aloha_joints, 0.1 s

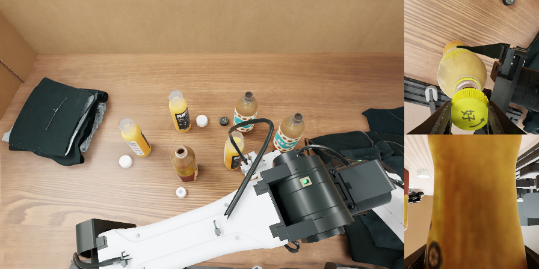R joints -4 85 37 -70 -60 59, 141 -117 128, -16 88 -45, -98 -18 1, 64. L joints -72 112 122 -91 -7 -94, 142 -111 255, 18 -12 -98, 38 -91 18, 29. Camera 49 8 752, 44 7 -89, 4 -100 -6
[-1.263, 1.953, 2.130, -1.581, -0.125, -1.649, 0.32, -0.068, 1.477, 0.640, -1.223, -1.039, 1.028, 0.70]

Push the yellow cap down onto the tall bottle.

[-1.268, 1.910, 2.000, -1.508, -0.128, -1.653, 0.20, -0.068, 1.477, 0.640, -1.223, -1.039, 1.028, 0.52]
